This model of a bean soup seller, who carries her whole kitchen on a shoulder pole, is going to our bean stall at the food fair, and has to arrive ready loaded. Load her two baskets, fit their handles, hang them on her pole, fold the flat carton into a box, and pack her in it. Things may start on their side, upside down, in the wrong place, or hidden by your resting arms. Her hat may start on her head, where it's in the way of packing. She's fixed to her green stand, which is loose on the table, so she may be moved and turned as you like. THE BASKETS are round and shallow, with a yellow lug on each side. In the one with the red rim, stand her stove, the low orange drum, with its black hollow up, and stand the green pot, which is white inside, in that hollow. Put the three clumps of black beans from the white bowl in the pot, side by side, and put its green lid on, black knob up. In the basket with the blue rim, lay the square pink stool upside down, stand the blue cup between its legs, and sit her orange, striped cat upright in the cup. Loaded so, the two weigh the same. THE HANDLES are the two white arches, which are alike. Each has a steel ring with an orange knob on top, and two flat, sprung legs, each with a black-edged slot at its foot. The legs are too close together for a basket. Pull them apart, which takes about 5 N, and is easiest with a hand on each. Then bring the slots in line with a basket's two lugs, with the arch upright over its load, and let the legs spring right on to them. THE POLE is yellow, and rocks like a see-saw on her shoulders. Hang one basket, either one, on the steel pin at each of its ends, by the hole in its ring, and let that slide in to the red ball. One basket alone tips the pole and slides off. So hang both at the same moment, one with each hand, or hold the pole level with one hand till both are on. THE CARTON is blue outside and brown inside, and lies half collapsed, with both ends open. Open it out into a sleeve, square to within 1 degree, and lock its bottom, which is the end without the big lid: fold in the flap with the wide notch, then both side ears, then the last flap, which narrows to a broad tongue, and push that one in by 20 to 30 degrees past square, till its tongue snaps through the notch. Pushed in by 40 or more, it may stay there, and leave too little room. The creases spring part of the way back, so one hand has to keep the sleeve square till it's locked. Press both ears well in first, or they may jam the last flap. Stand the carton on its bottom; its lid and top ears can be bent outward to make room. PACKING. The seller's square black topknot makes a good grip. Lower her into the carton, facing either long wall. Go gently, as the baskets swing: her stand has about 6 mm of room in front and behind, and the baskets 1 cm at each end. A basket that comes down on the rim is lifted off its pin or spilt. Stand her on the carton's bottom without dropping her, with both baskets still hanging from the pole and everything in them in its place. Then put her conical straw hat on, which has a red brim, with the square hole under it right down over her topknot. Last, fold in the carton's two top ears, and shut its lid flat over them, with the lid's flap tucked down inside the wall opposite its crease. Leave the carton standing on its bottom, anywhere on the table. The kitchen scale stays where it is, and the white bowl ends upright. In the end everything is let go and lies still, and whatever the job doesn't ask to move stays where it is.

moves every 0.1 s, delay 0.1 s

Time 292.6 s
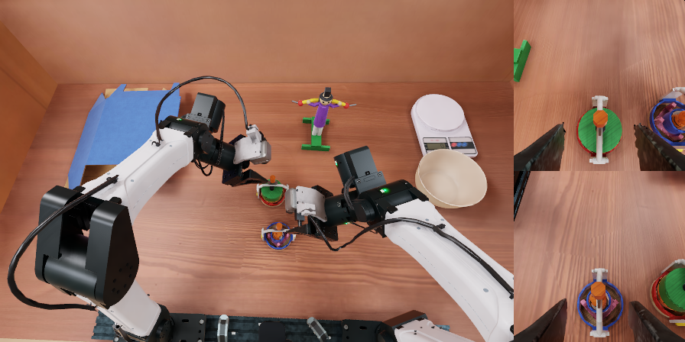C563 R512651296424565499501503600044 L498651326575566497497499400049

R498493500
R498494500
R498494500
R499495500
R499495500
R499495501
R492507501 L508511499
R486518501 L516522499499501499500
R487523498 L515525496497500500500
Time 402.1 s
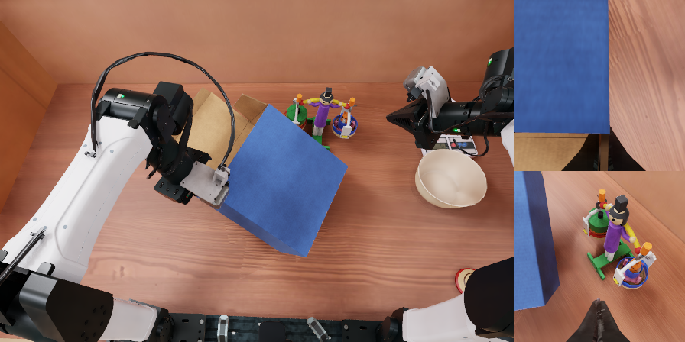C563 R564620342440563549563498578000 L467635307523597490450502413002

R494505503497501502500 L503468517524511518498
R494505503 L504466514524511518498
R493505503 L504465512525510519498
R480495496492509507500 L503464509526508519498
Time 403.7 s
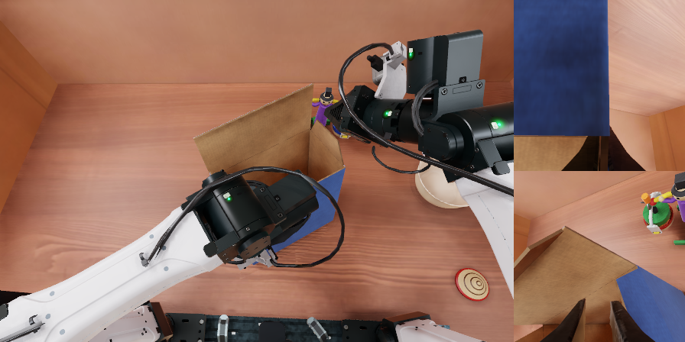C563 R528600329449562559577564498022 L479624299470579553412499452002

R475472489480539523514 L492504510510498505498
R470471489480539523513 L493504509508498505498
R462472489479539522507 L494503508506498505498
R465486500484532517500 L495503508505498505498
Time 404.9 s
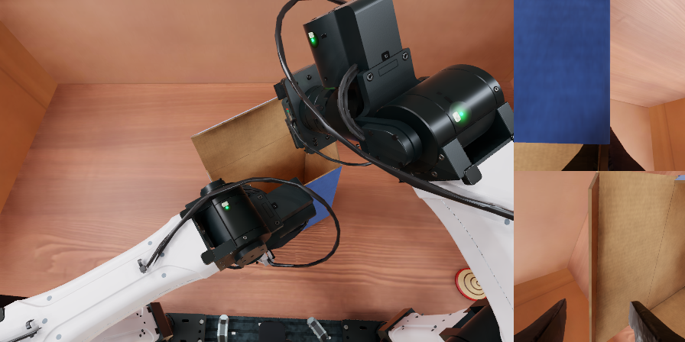C563 R508588323462567564532575442045 L478624299469575558413501451002

R496500502 L495503507504498504498
R496500502 L496503507504498504498
R496500502 L496503507504498504498
R496501502 L496503507504498504498
R497501502 L496503507504498504498
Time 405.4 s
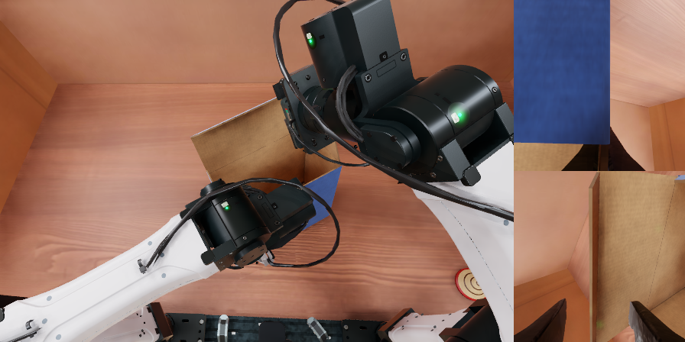C563 R508588323462566565532575442045 L478624299469575558413501452002

R498501501 L496503507504498504498
L496503507504498504498
L496503507504498504498
L496503507504498504498
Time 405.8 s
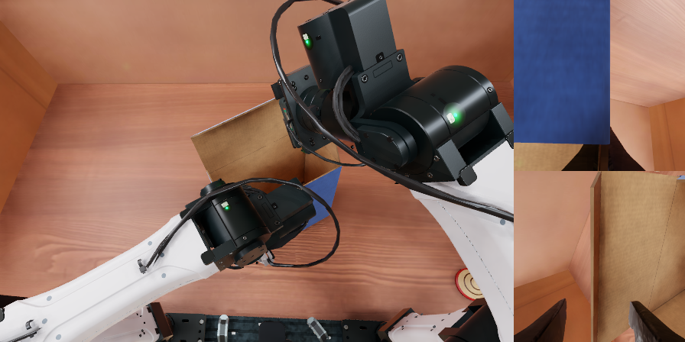C563 R508588323463566565532575442045 L478624299469575558413501452002

L496503507504498504498
L496503507504498504498
L496503507504498504498
L496503507504498504498
L496503507504498504498
L496493507504498504498
L495483507504498504498
L497484509509498506498
L497485510513498506498
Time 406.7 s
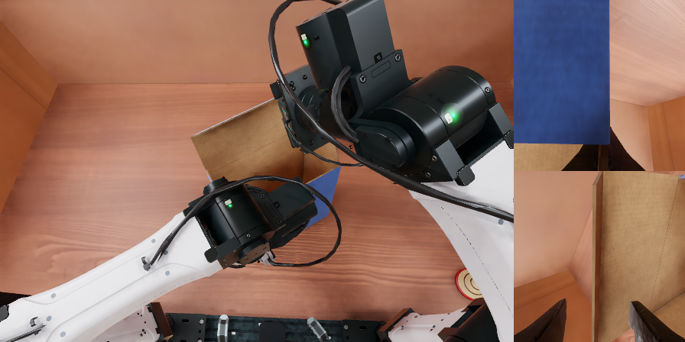C563 R507587323463566565532575442045 L478624299467575557413500451002

L497491511513499506498
L497494510512499504498
L497497509511499504498
L497498508509500503498
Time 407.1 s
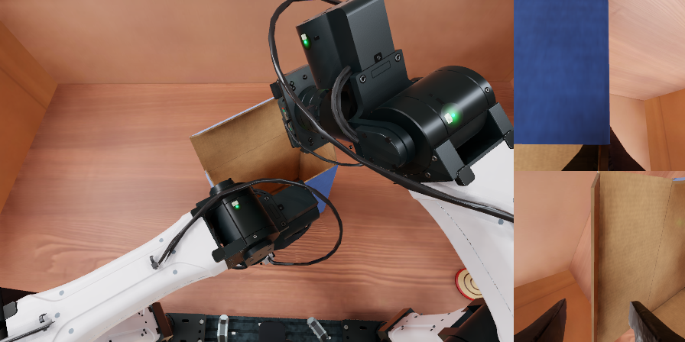C563 R507587323463566565532575442045 L478625300464572559414499449002

L497499507508500503498
L497501506507500502498
L497502505506500502498
L498501505505500502498
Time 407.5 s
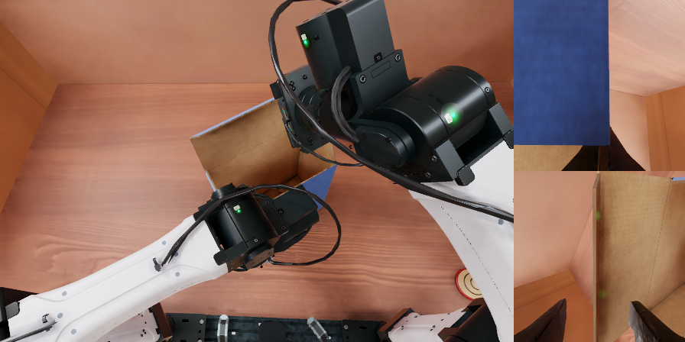C563 R507587323463566565532575442045 L477625301464570562414500450002

L498501504504499502498
L498500504504499502498
L498500504503499502498
L498500504503499502498
L498500504503499502498
L499500504504500502498
L499500504504500502498
R497508508 L498500504503499502498
R494516516 L498500504503499502498
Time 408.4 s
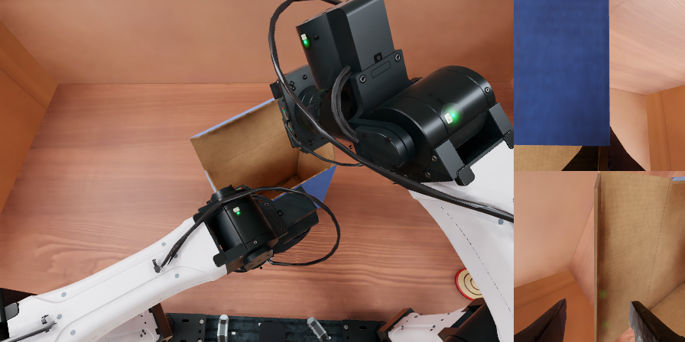C563 R507587324463566566532576443045 L477625301464569563413500450002

R491524520 L499500504503499502498
R491528521 L499500504503500502498
R493521517498500499485 L499500504503500502498
R496513512498500499485 L499500504503499502498
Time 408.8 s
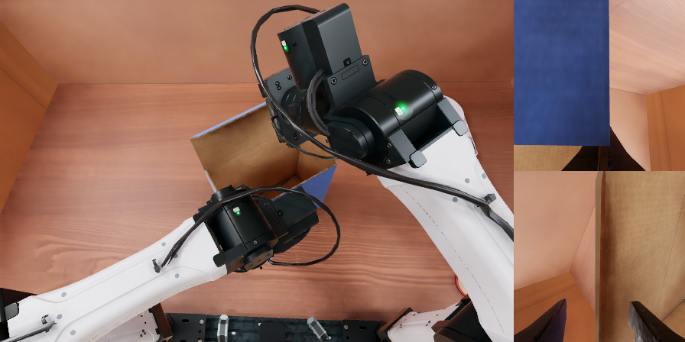C563 R503594330463566566532576443041 L477625301464569563413500450002

R498506510499500500471 L499500504503500502498
R498501509500500500478 L499500504503500502498
R494500516502500501489 L499500504503500502498
R490501523503500502500 L499500504503500502498
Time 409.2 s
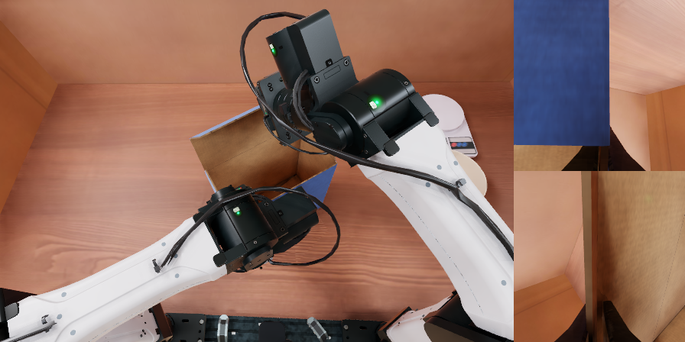C563 R501598333463567564533574441008 L477625301464569563414500450002

R486505530504500503500 L499500504503500502498
R485510532504500503500 L499500504503500502498
R487515530504500503500 L499500504503500502498
R489520527504500502500 L499500504503500502498
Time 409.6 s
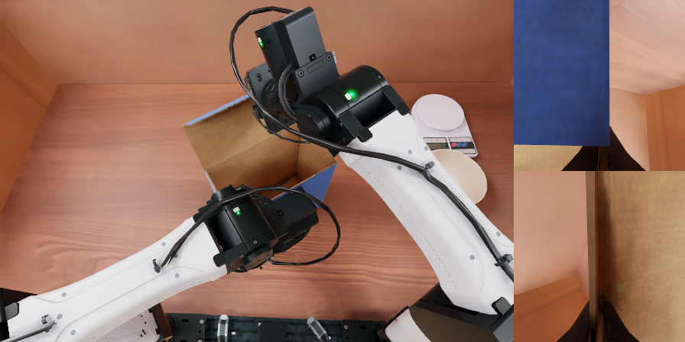C563 R497599340461563568530578445007 L477625301464569563414501449002

R492525524502500501500 L499500504503500502498
R492529523501500500500 L499500504503500502498
R492533523497500498500 L499500503503500502498
R494536521494500496500 L499500503503500502498
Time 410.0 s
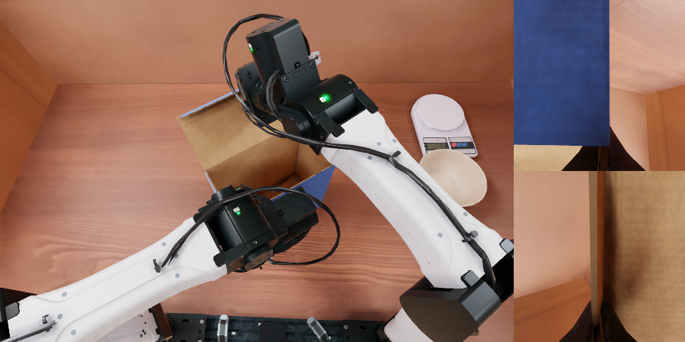C563 R491604349459556572527583451005 L477625301463569563414500449002

R497528515494500496540 L499500503503500502498
R501521509495500497540 L499500504503500502498
R504510505497500499520 L499500504502500502498
R505499503 L499500503502500502498
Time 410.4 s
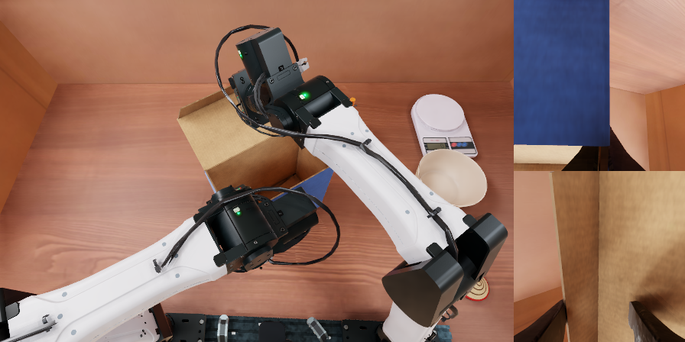C563 R489612353461560570529580447044 L477625301463569563414500449002

R505499503 L499500503503500502498
R505499503 L499500503503500502498
R508491499499500500505 L499500504502500502498
R510482495499500500505 L499500504502500502498
R516470483 L499500503502500502498
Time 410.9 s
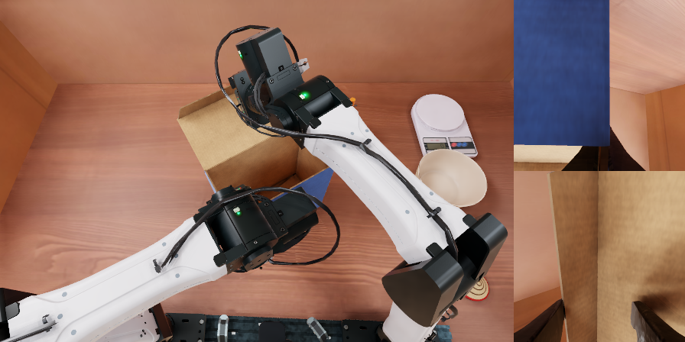C563 R489612352461561569530579446049 L477625301463568563414500449002

R521460471 L500500503
R528467469505494498492 L500500503
R534478472509490494492 L500500503
R532498475511485488488 L500500503
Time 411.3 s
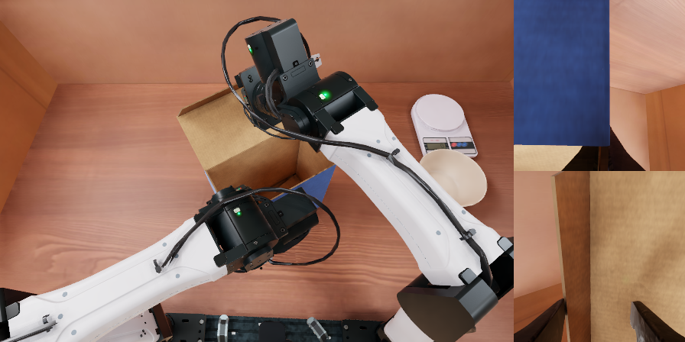C563 R494604345460560570531580449045 L477626301463568563414500450002

R531514480510483484492 L500500503
R533523480509482481488 L500500503
R534531481508482479491 L500500503
R534536482507483478487 L499500503
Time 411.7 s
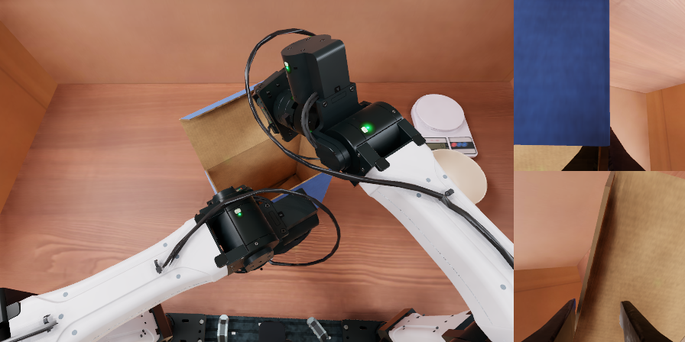C563 R500600338453550573544584470030 L477626301463568564413500450002

R534538483507483477491 L499500503
R528515481512480482488 L499500503
R525494478517479487492 L499500502
R525490478518478488492 L499499502
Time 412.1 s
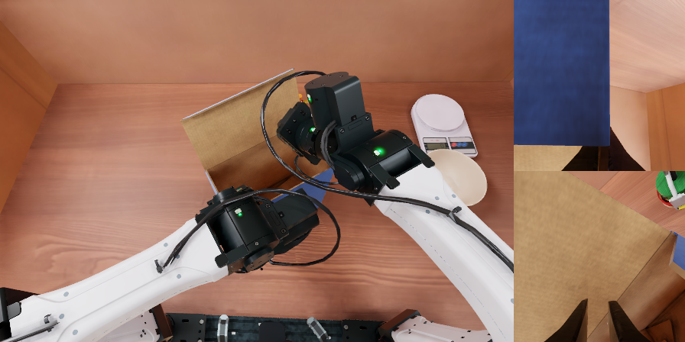C563 R510615333457560567567571479014 L477626301463568564413500450002

R524496478517478487495 L499500502
R523500485515479486492 L499500502
R522500490515480487495 L499500502
R522497500514481488500 L499500502
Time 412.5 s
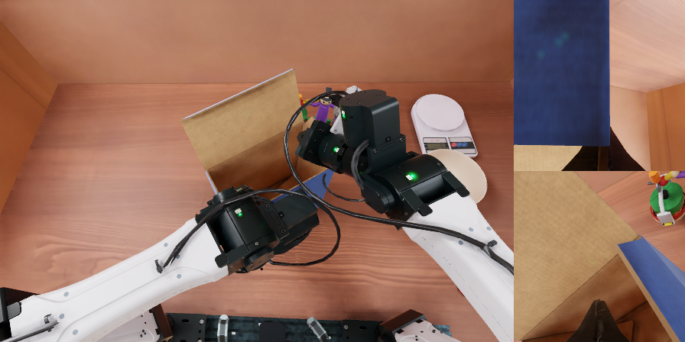C563 R518617328453558567578562501000 L477626301463568564413500450002

R522496506514482488500 L499500502
R521493509514482488500 L499499502
R520495510515482486500 L499499502
R518496510515482485500
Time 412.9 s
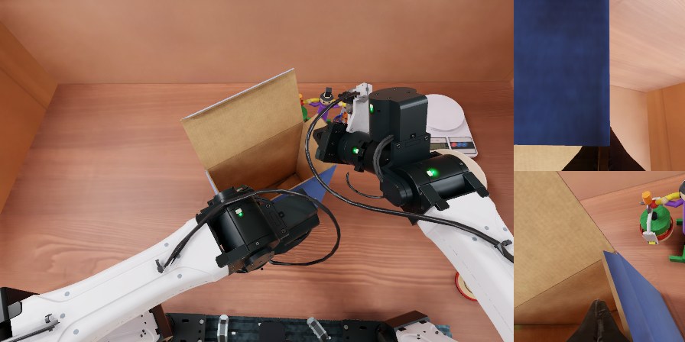C563 R526617330451557566584551519000 L477626301463567564413500450002

R518495511516481484500
R517496511516481484500
R517497511517481484500
R516491508517482483500
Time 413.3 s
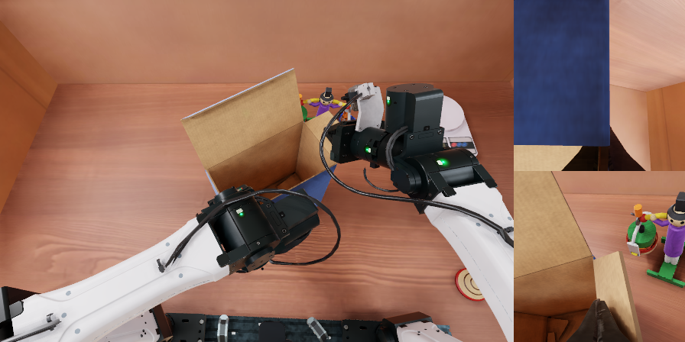C563 R532620333450558564586534537000 L477626301463567564413500450002

R517486506517484483500
R512471499515486482500
R509457493514488482500
R506459496512492488500
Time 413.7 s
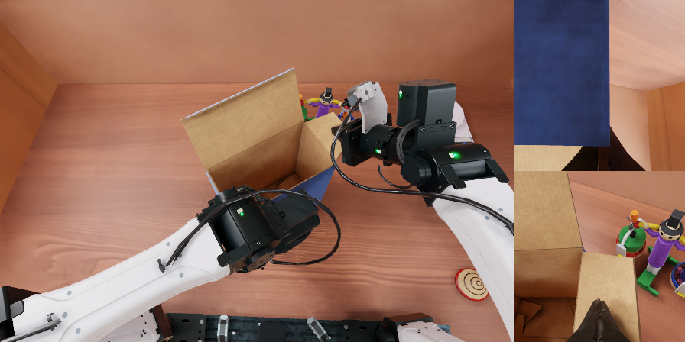C563 R535618333450560562584515552000 L477626301463567564413500450002

R504469501511495493500
R504481500507498497500
R503485499505499499500
R503484499504499500500
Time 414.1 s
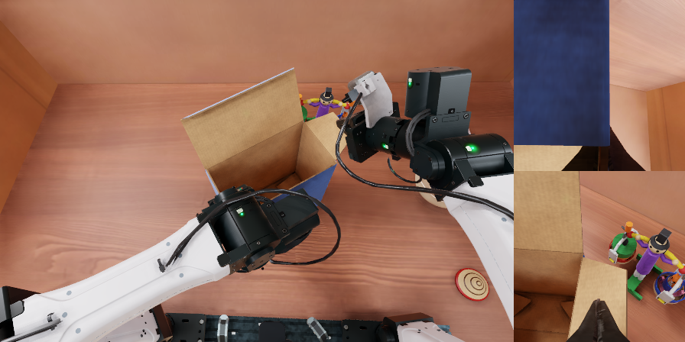C563 R536613333453561564582505557000 L477626301463567564413500450002

R502484498504499500500
R502484498504499500500
R502484499504499500500
R502484499504499501500
R502484499504499501500
R502484498504499501500
R502484498504499501500
R501484498504499501500
R501484498504499501500
R502484498504499501500
R502484499504499501500
R502484498504499501500
R501484498504499501500
R501484498504499501500
R502484499504499501500
R502484498504499501500
R502484498504499501500
R502484498504499501500
R501484498504499501500
R501484498504499501500
R501476518500509500500 L500498501
R502467539497520499500 L499497502
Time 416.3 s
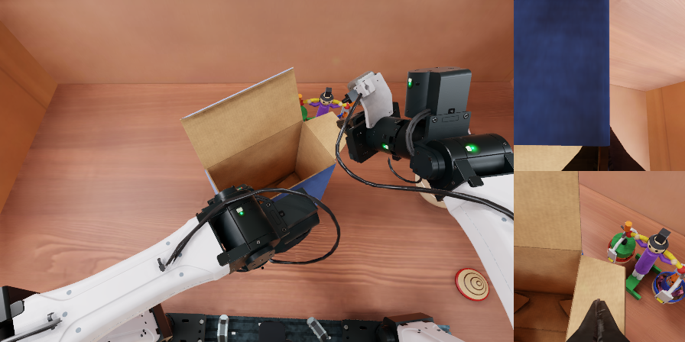C563 R536612333453561564582504557000 L477626302462567564414500450002

R502469556494530498514 L499497502501499499534
R504482558490535498506 L499498501501499500534
R508495554490536498521 L502489498501500499521
R510500550493536498517 L505481495
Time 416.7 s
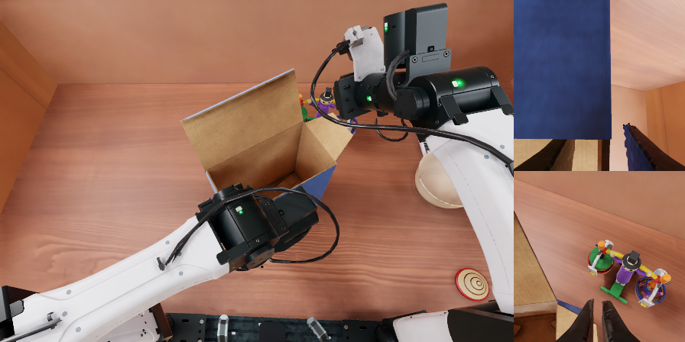C563 R535605349472569567593504535011 L477625302462567564414499449035

R510510544494534498526 L506469497503501497500
R508518542495532498516 L506464499505500496500
R507534536497526499508 L505459502510500494500
R506546531499520499500 L504456505514500492500
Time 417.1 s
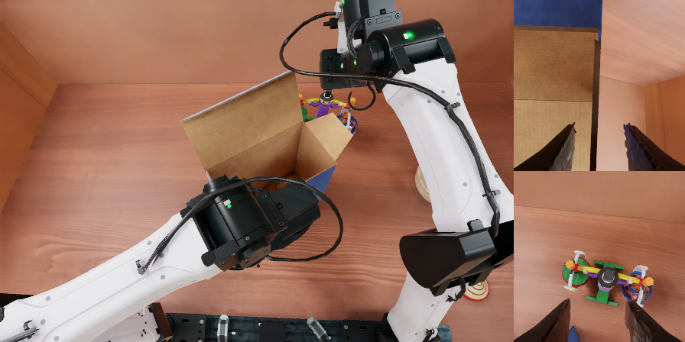C563 R537610364495576565600502505039 L476615301463566565414502449035

R506536517499513500500 L478458502511500494500
R504528505497508499500 L451458497508500497500
R502522501498504500500 L446468494506494492500
R501522501 L456482493505489488500
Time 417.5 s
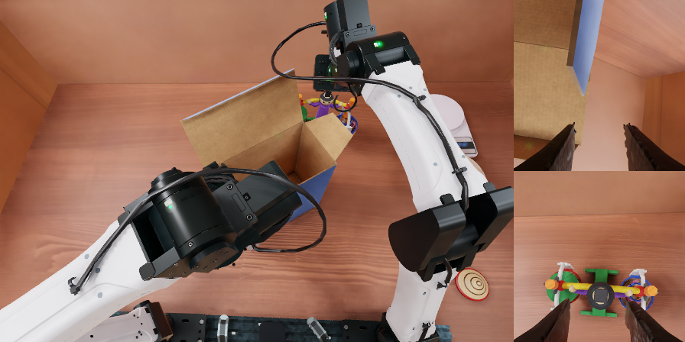C563 R538620370503576565600502492040 L468602302467563571416515448035

R501520498 L476499496504484484500
R501511497 L487508497503480478500
R500501498 L490511496504476473500
R501496497 L490510495506474470500
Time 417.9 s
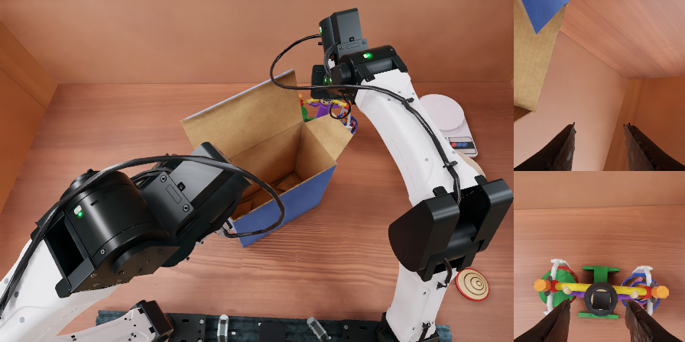C563 R538628371504577563600501492040 L458599301465564568430530436035

R501494497 L491511495507473468500
R500494497 L492512495507473467500
R501494497 L493516495506473467500
R501493497 L495519495506473468500
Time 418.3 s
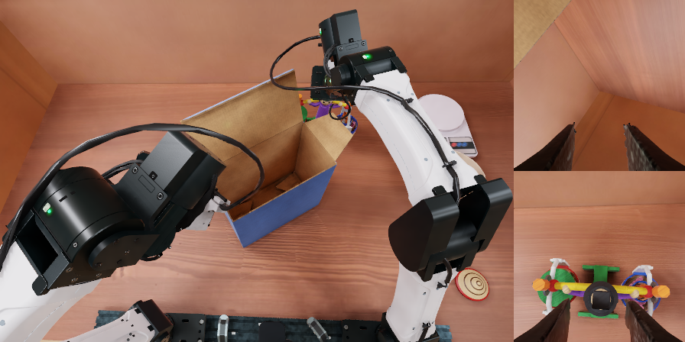C563 R538628371504578563600501492040 L453601301467570564461552423035

R500494497 L497521495506473468500
R501493497 L497521495506473468500
R501493497 L498521495505473467500
R501493497 L499522495505473467500
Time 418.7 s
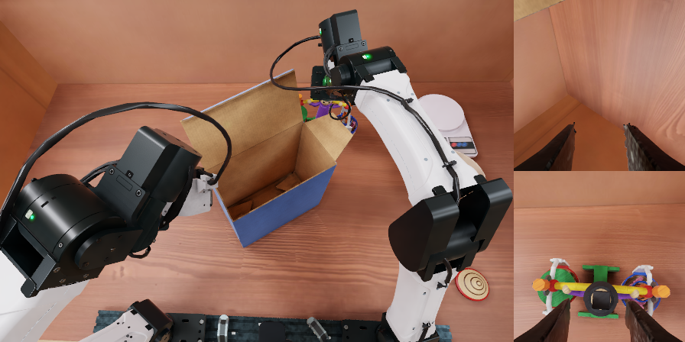C563 R538628371504578563600501492040 L449605300472575560501563422035

R500493497 L501524495505473467500
R500493497 L502525495505473467500
R500493497 L502526495505473467500
R500493498 L503526495505473467500
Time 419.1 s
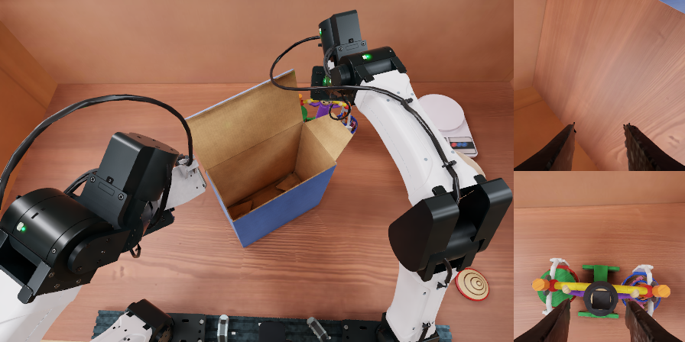C563 R538628370504578563600501491040 L447611300479578559541561432035

R500493498 L503527495505473467500
R500492498 L503527496505473467500
R500492498 L503527496504473467500
R500493498 L504527496504474467500
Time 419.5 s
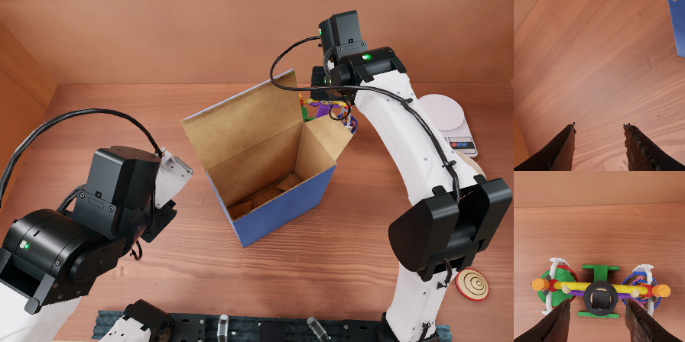C563 R538628370504578563600501491040 L446619299487579560574548453035

R500492498 L504527496504474467500
R500493498 L504527496504474467500
R500492498 L504526496504473467500
R500492498 L505525496504474466500
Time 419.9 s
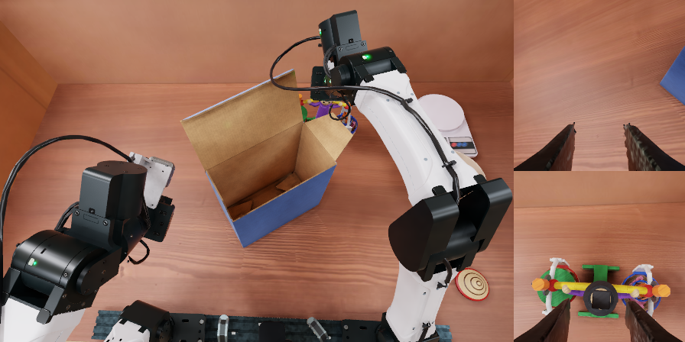C563 R538628370504578563600501491040 L445625299493578562593528475035

R500492498 L505523496502481475500
R500492498 L505521496500489484500
R500492498 L505522498499495491500
R500493498 L504524498499498494500
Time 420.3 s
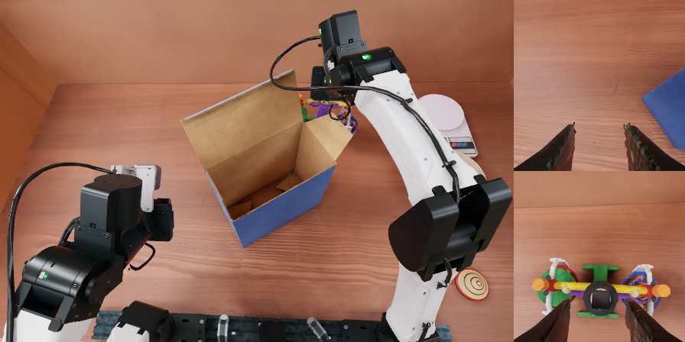C563 R539628370504578563600501491040 L446632298499577564600504497035

R500493498 L503521498498499496500
R500494498 L503517497498500497500
R500496498 L503512498499500497500
R500497499 L503509498499500497500
